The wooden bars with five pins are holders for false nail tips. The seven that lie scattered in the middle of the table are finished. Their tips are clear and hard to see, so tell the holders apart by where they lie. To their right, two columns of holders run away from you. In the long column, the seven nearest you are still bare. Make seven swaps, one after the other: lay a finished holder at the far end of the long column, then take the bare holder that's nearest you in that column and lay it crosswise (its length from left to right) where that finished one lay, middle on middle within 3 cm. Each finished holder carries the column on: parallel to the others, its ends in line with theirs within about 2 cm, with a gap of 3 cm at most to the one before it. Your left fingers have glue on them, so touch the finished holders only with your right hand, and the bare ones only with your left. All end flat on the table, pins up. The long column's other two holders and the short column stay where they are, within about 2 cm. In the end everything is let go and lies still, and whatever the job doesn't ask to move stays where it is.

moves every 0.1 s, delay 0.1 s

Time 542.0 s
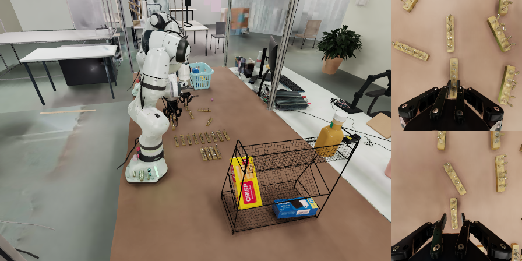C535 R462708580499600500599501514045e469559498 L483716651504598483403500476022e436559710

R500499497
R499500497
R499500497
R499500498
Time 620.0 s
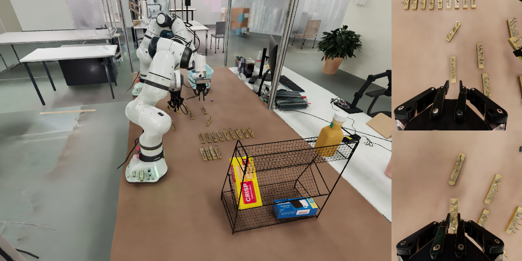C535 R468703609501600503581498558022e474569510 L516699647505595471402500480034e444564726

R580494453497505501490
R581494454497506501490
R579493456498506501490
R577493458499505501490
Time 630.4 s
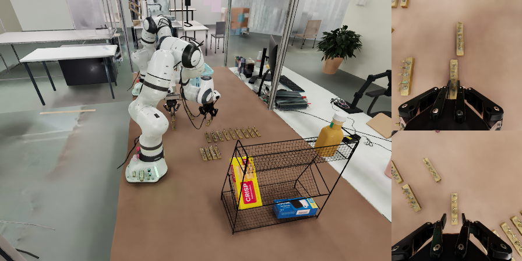C535 R527706586508597524595500468046e483564498 L459716612507596472403500477022e432563687

R500502503 L499498503
R501502503 L499498503
R501502502 L499498502
R501502502 L500498502
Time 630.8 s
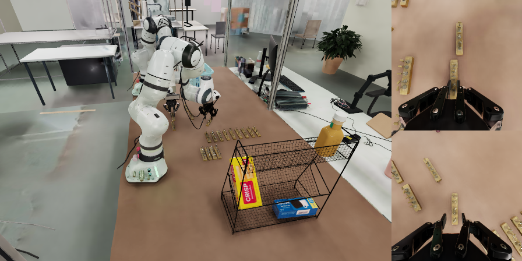C535 R527706586508597524595500468046e483564498 L458716612506596471403500477022e432563687

R501502502 L501498501
R501501502 L501498500
R501501502 L502498500
L502499500
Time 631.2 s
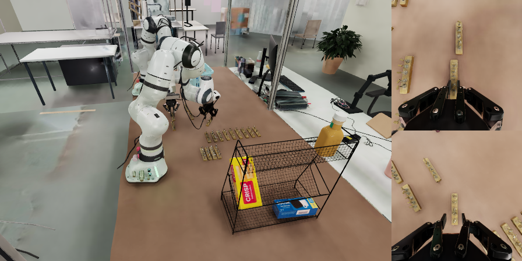C535 R527707586508597524595500468046e483565498 L458716613506596471403500477022e432563688

hold
hold
hold
hold
R500507499 L500500501500500500514
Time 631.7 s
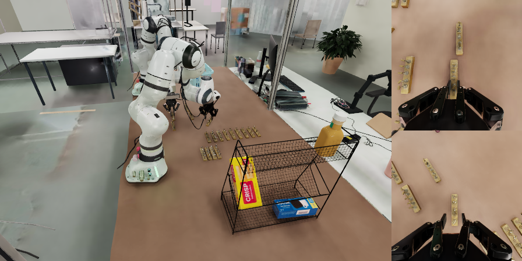C535 R528707587508597524595500468046e484565499 L458716613507596471403500477022e431563688

R500515500 L500499500500500500512
R500522501 L500493500500500500512
R501525503 L500488500500500500505
R502521505 L500476501
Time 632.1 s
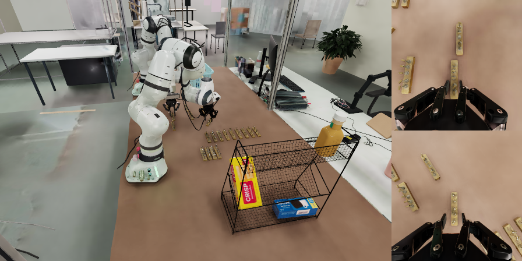C535 R527711586507597522595500468046e484566500 L458715613507596471403500477034e431562689

R502516506503501499500 L500467501
R503509506503501499500 L500462503
R502503506503501499500 L501461504
R502500506503501499500 L500471505
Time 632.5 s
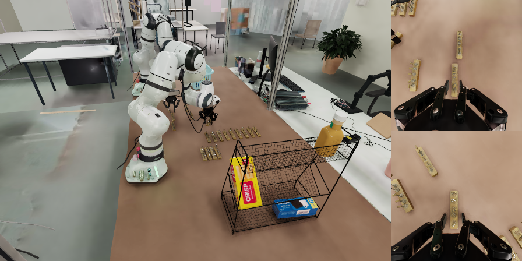C535 R527716586507597522595500468046e486569503 L458706612507596471403500476034e430558696

R502498505503501499500 L499480505
R502499504503501499500 L498490503
R501499504503501499500 L498495501
R501500503503500499500 L499497499
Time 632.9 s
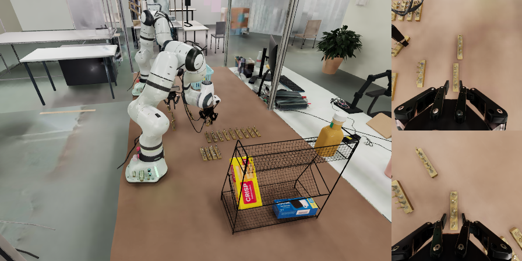C535 R528715587507597522595500468046e487570503 L458700613508596472403501475034e426555701

L500498498
R499500499501500500460 L501498497
R499500498500500500460 L501497497
R499499498500500500460 L500498497
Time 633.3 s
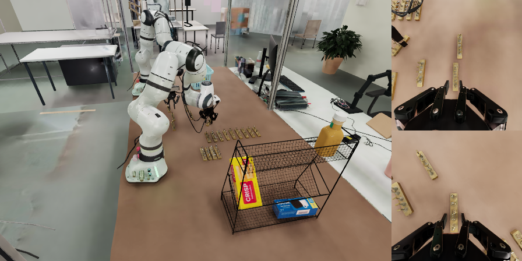C535 R528716588508597524595500468038e487570503 L458700613507596472403500476034e425554702

R499499498500500500467 L500499498
R499493498500500500477
R499488498500500500478
R499475497500500500478 L501500498
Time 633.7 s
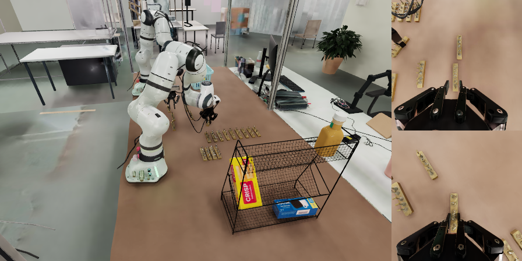C535 R528716588508597524595500468021e487570503 L458700613507596472403500477034e425554702

R499464497500500500478 L502500497
R502457494 L510500488
R505455490498499501490 L519500480
R519464482497496501490 L534501463498500500500
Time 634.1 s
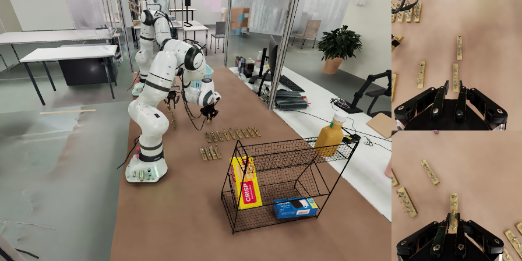C535 R530708589509596527595500467021e486567500 L459699612507596471403501477034e426555701

R533474477497492502490 L546503449
R552485471497489502490 L555507437497502501500
R566492470497487502490 L561511430497502501500
R576496472498485502490 L565515428497502501500
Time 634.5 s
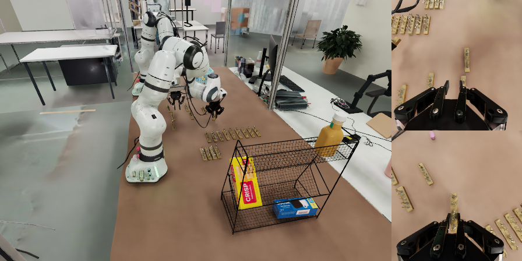C535 R541701583509596526596498472021e488564493 L471696600509595469403502476034e432559699

R579499477499484503490 L567519427498502501500
R580501482500483504490 L569521427498503501500
R580502485501483504490 L570521426498503501500
R581501487501483505490 L572523426
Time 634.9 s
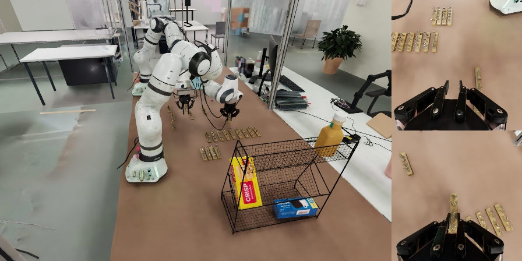C535 R566700571507597524599496485021e497568486 L489694581508594466403500478034e444570692

R581501488502483505490 L573525427499501500500
R582501488502483505490 L572530428499501499500
R584502488503483504490 L571535429498501499500
R583507488503483504490 L563540438
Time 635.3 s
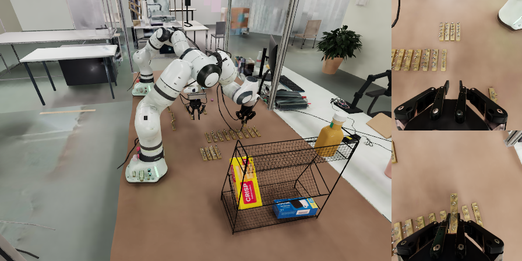C535 R591700563503597523600497498021e509579481 L508694562507593463402499480034e454587683

R583511488503483504490 L556543446
R573516491503484503490 L543540462
R563518494503486503490 L532536474
R544517500502490503490 L522529485
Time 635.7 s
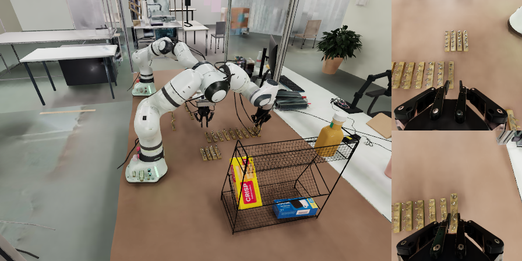C535 R613703556499597524599499511021e519594480 L520700548506592461402498481034e456607672

R529514504502492502490 L516523493
R516507509502494502490 L511519497502499498500
R507501510502495502490 L508518500502499498500
R503496509501495502490 L506518501502499498500
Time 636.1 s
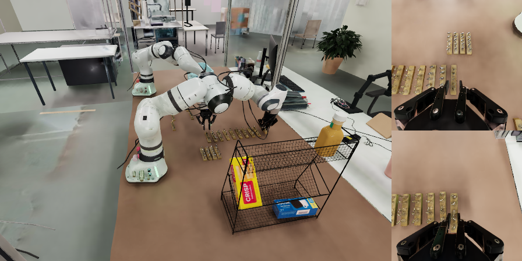C535 R622708554497597525599499515021e524606482 L523702545506591460402498481034e456614669

R500495507501495502490 L506518502503500498500
R499495506501495502490 L505516501
R499496505501496502490 L505510500
R500496505501497501490 L505504500
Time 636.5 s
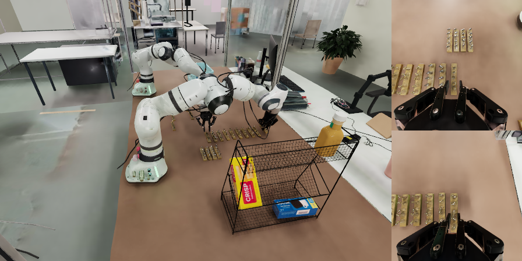C535 R623708555496597524599500517021e524608483 L523706545506592461402499481034e455616667

R500497504 L504499501
R500498503 L503497502
R499499502 L502497502
L500499502
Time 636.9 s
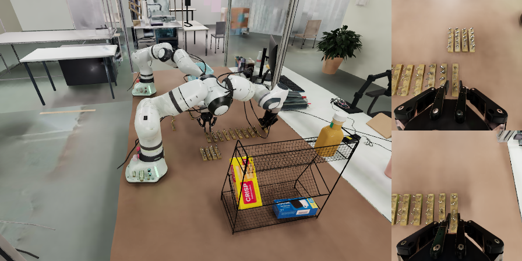C535 R623707556495597524598500519021e524610483 L525707545508592462402500480034e455618666

hold
L499500501
hold
hold
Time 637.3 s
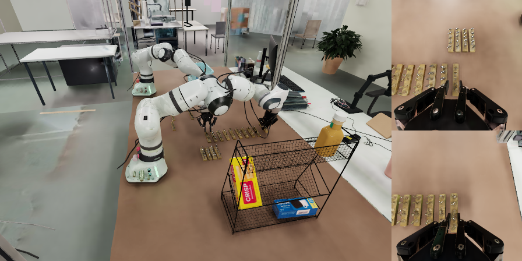C535 R623707556495597525598500519021e524610483 L525707545508592462402500480034e455618666

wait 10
R499507500
R498515500
R498522501
R500526501
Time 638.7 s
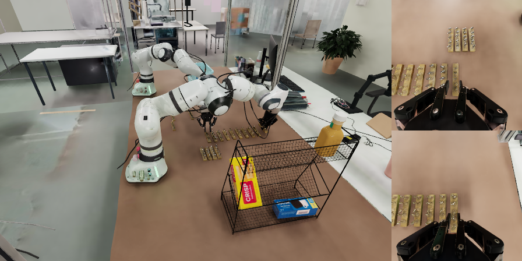C535 R622708556494597525598501519021e524610484 L525707545508592462402500481034e455618666

R503524501 L499507501
R505520502 L498516501
R507513502 L499522501
R507507502 L502527500
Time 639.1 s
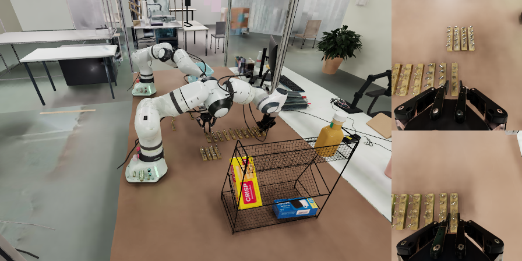C535 R620714556492596525598503519021e525613484 L524708545507593463402500481034e455618666

R508504502 L505525499
R508503502 L506521498
R508503502 L508514495497498498500
R508503502 L509508494497498498500
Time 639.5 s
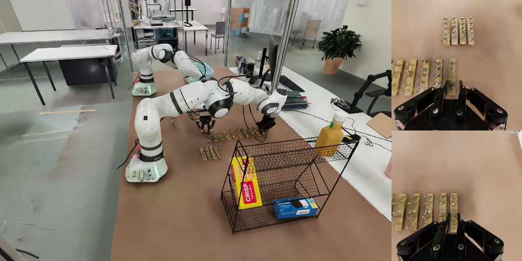C535 R620715556492596525598503519021e525613484 L522714547506593464402499481034e455620666

R507503501 L509507494497499498500
R505503501 L509507494497499498500
R504502501500501499514 L509507494497499498500
R503501501500501500513 L509507494497499498500
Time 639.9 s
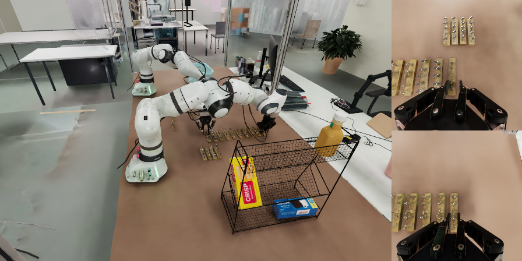C535 R622715557494597525598501519021e525614484 L522714547506593464402499481034e455621666

R502494500500501500513 L508506495497499498500
R501488500500500500507 L506504495
R500477499 L503501496499500499466
R497467499 L501498497500500499466
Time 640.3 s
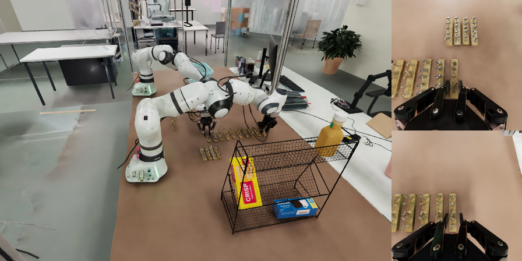C535 R623714557496597526598499519034e525614484 L524716546507592462402500480033e455623666

R493459495 L499498499500500500469
R488454492498500503500 L499499501501500500478
R479456480496500504500 L499494502501500501478
R471460470495500504500 L500487502501500501478
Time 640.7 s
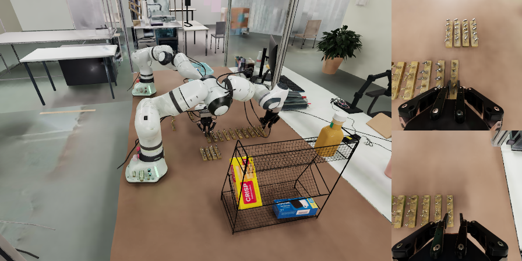C535 R626704558499597526598496519035e524609484 L525716545508592461402500480022e454624665

R462463456493501505511 L499476502
R455465445492501505511 L497465503
R450464439491502504508 L495458508
R447463437490502503500 L493456515502500502490
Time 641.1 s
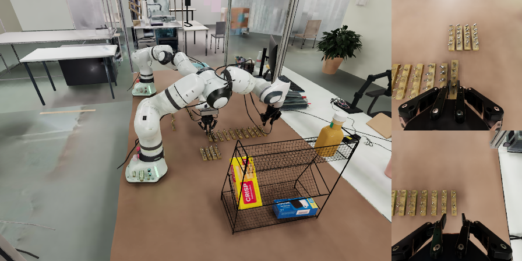C535 R624694549499598522598497520046e521597479 L527711544510591460402502480022e454622666

R445463437490501502500 L492466535502500504490
R445464438490501501500 L491477554503499505490
R446466438490501501500 L493487577503498505490
R446467438490501501500 L492493592502497504490
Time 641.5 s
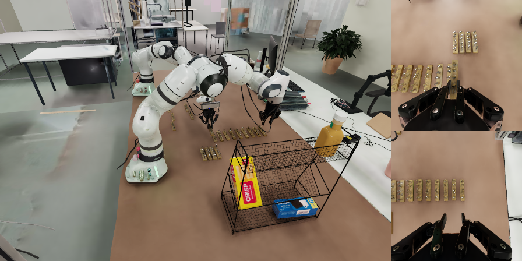C535 R616683534499599514598499519045e513581472 L530702549511591460402503480022e457612671

R448468439490501500500 L489495602502497504490
R448469440490500500500 L484495606502498504490
R451473446491500501500 L480496599502499503490
R455478452492500501500 L477497589502500502490
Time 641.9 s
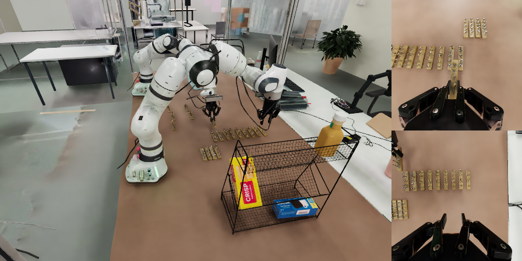C535 R608673519501600507598498518045e503569468 L535702574511591460403501476022e462599688

R461486464493500502500 L474504567502501502490
R465493473495500502500 L473510547502501502490
R470498482496500503500 L474518527502502502490
R474501486497500503500 L476522515
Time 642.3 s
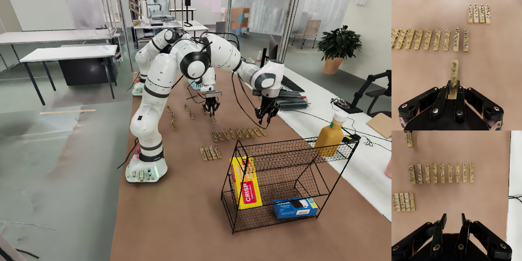C535 R604668512502600502598497518045e496563467 L535704592511591461403501475022e463591699

R478502488498500503500 L481525509
R479502488498500503500 L486527507
R480501489498500503500 L489524505
R480500489498500502500 L490520504
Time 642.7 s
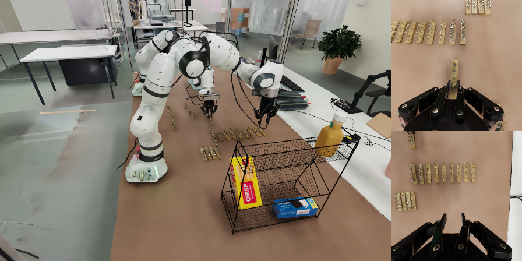C535 R602668511502600501598498518045e495562467 L531712595509592462403500476022e464593700

R482500491 L492511503
R484500494 L493505503
R489500498 L495500502
R494501500 L495499502
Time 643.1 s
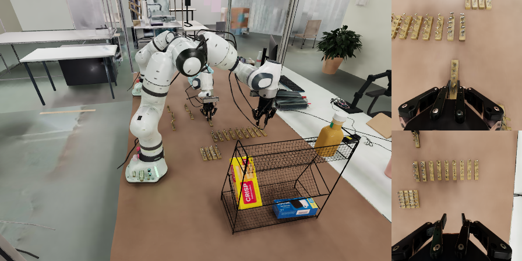C535 R598668508501600500598499518045e492560467 L530716595509592462403499476022e465595699

R499501501 L495499502
R501501502 L494500503
R503501502 L494500503
R503501502 L495500503
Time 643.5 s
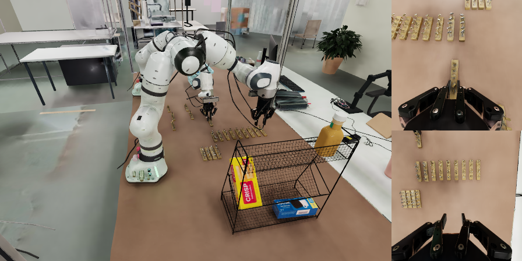C535 R597668508500600499598500518045e491559467 L530716595509592462403500477022e465595699

R503501502 L495499504
R503501501 L496499504
R503501501 L497499504
R503501501 L497499504
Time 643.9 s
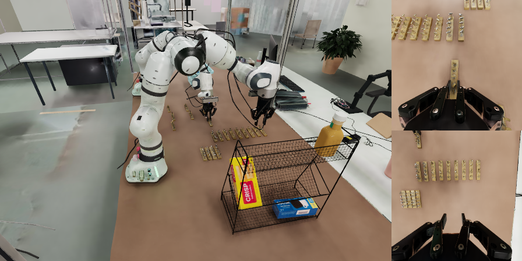C535 R597668508500600499598500518045e491559467 L530716595509592461403500477022e465595699

R503501501 L498499504
R503501502 L499499503
R503501502 L500499502
R503500502
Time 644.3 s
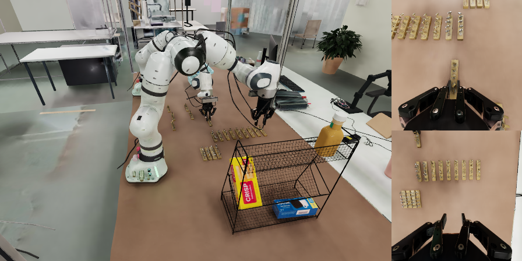C535 R597668508500600499598500518045e491559467 L529716595509592462403500478022e464594699

R503500501
R502500501
hold
hold
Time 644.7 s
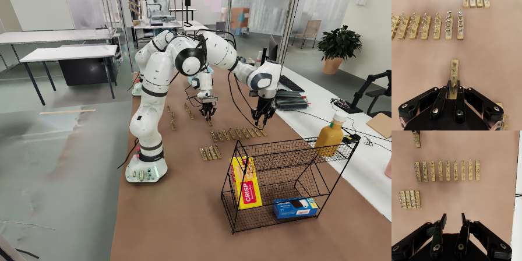C535 R597668508500600500598500518045e492560467 L529716596509592462403500477022e464594699

hold
hold
L500498499500499500514
L500498499500499500512
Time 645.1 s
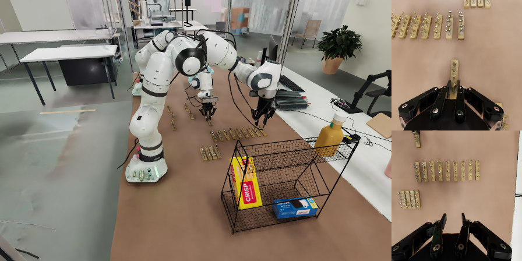C535 R598668508500600500598500518045e492560467 L529716596509592462403500477022e464594699

L500492499500500500512
L499487499500500500505
L498476499
L496467500
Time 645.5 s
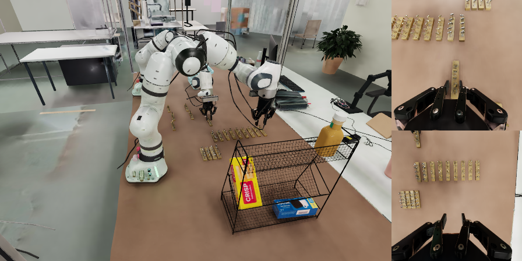C535 R598668508500600500598500518045e492560467 L530714595510592462403501476034e464592699

L494460505
L493457510502500503500
L489456524504500504500
L485456536506500504500
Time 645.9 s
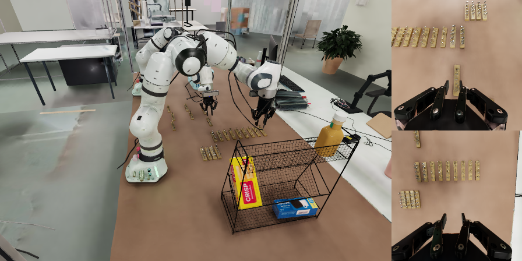C535 R598668508500600500598500518045e492560467 L531702596511592462403502476034e461586702

L481452551508501504500
L478448563510501504500
L476444570511502504500
L474441574511503504500
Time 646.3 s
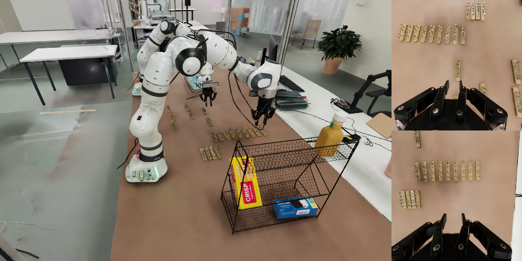C535 R597668508500600500598500518045e492560467 L528688609509595469404501474034e453574710

L473441574511504503500
L473443572511504503500
L475451562510504503500
L478458552509504502500
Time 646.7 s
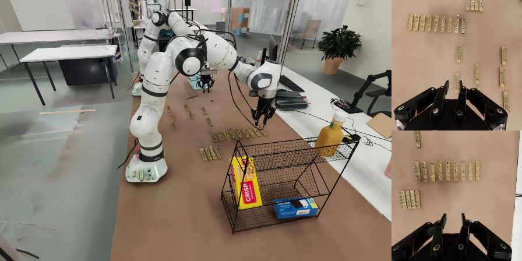C535 R597668508500600500598500518045e492560467 L523671630506598479404500473034e438560717

L483471534506504502500
L486481520503504501500
L490490507501504501500
L492495501499504502500
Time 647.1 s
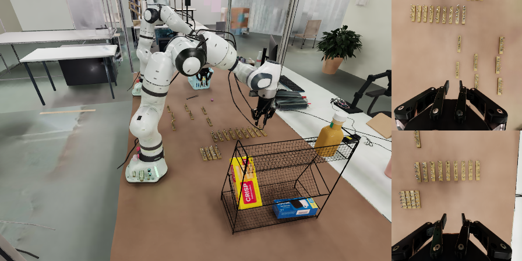C535 R597668508500600500598500518045e492560467 L520662641506599487404502473034e426553716

L494496498498504502500
L496496496498504502500
L497495496498505502500
L497495495498505502500
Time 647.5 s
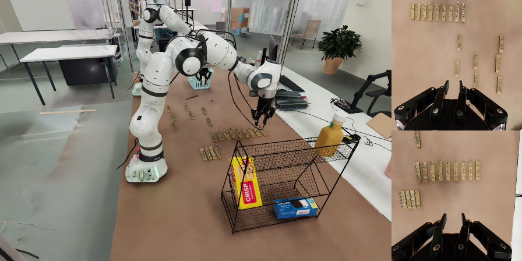C535 R597668508500600500598500518045e492560467 L519663642506599487404502473034e424552715

L498495496498504502500
L500495497498503501500
L501496498
L501497499
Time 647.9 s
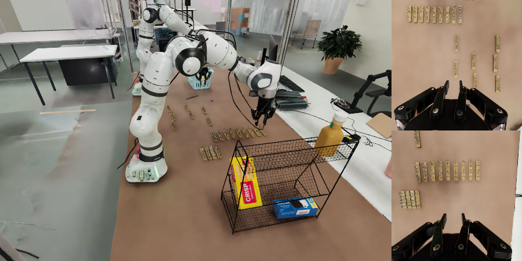C535 R597668508500600500598500518045e492560467 L518662641504599485403500476034e424552715

hold
hold
hold
hold
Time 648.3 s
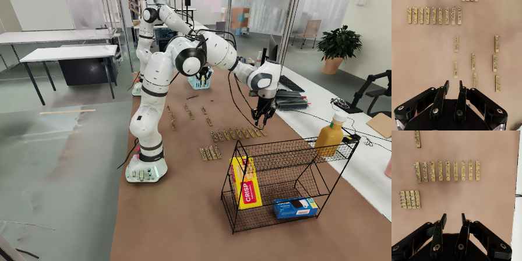C535 R597668508500600500598500518045e492560467 L518661641504599485403500477034e424552715

hold
hold
hold
hold
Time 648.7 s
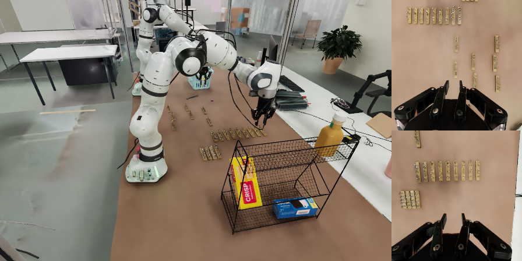C535 R597668508500600500598500518045e492560467 L518661641504599485403500477034e424552715

hold
hold
hold
hold
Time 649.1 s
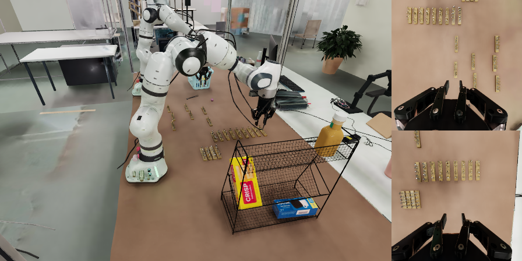C535 R597668508500600500598500518045e492560467 L518661641504599485403500477034e424552715

hold
hold
hold
hold
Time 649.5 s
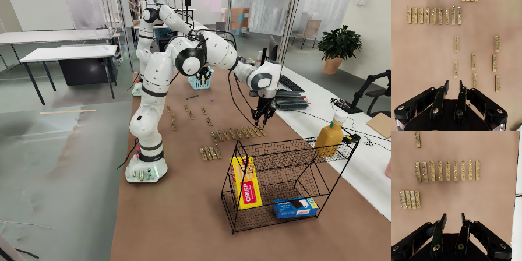C535 R597668508500600500598500518045e492560467 L518661641504599485403500477034e424552715

done
